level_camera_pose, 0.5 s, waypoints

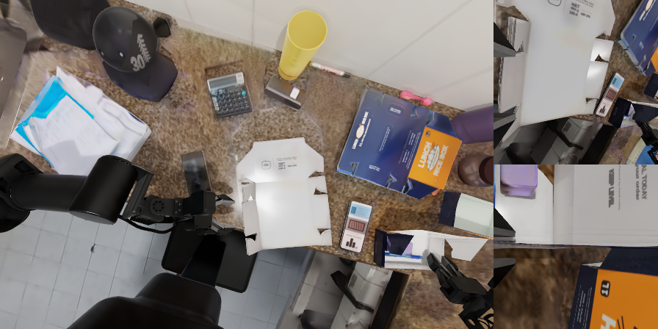R 610 683 -294, 4 86 50, 100 1 -9, 23. L -42 586 -129, 76 63 -18, 6 -34 -94, 59. Camera 724, 0 100 1, 100 0 0
R652671176504586550600501491023 L489647218576563482506466406059

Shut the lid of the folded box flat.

R651658171505586550600500491030 L489647218576563482506466406060
